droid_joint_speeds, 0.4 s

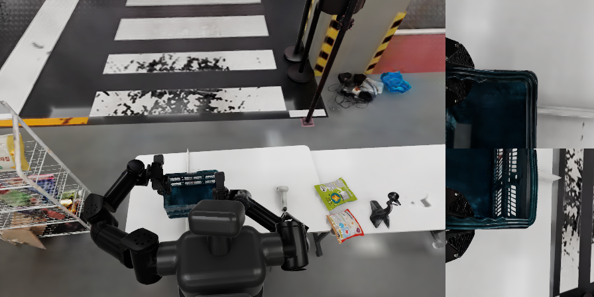R joints -21 -21 49 -110 -76 37 -74, 440 -20 201, 64 2 -77, 3 -100 0, 11. L joints -58 52 -65 -82 140 60 69, 436 272 212, 3 0 -100, 4 -100 0, 14. Camera -190 -1 1524, 56 -4 -83, -8 -100 -1

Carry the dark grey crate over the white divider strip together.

[0.12, -0.36, -0.18, -0.21, -0.12, -0.01, 0.14, 1.00, -0.02, -0.26, -0.06, -0.05, 0.09, -0.21, 0.22, 1.00]
